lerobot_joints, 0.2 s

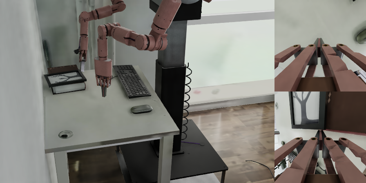R joints -80 71 85 -72 62 66 -6, 471 -229 64, 16 53 -83, 17 -84 -51, 0. L joints -115 -109 141 -67 -11 88 58, 397 123 68, 1 0 -100, -81 59 -1, 0. Torso joints 243. Base. Head 0 52. Camera 613 1663 867, -22 -86 -45, -97 24 0
{"right_j1.pos": -80.0, "right_j2.pos": 70.8, "right_j3.pos": 85.1, "right_j4.pos": -72.2, "right_j5.pos": 61.7, "right_j6.pos": 66.3, "right_j7.pos": -5.9, "right_grip.pos": 0, "left_j1.pos": -115.4, "left_j2.pos": -109.2, "left_j3.pos": 141.3, "left_j4.pos": -66.7, "left_j5.pos": -11.5, "left_j6.pos": 88.1, "left_j7.pos": 57.9, "left_grip.pos": 0, "t1.pos": 242.9, "forward.pos": 0.0, "left.pos": 0.0, "turn_left.pos": 0.0, "pan.pos": 0.0, "tilt.pos": 51.6}

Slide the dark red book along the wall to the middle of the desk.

{"right_j1.pos": -79.6, "right_j2.pos": 67.6, "right_j3.pos": 82.8, "right_j4.pos": -69.7, "right_j5.pos": 67.9, "right_j6.pos": 62.9, "right_j7.pos": -16.9, "right_grip.pos": 0, "left_j1.pos": -115.4, "left_j2.pos": -109.2, "left_j3.pos": 141.3, "left_j4.pos": -66.7, "left_j5.pos": -11.5, "left_j6.pos": 88.1, "left_j7.pos": 57.9, "left_grip.pos": 0, "t1.pos": 242.9, "forward.pos": 0.0, "left.pos": 0.2, "turn_left.pos": 0.0, "pan.pos": 0.0, "tilt.pos": 51.6}
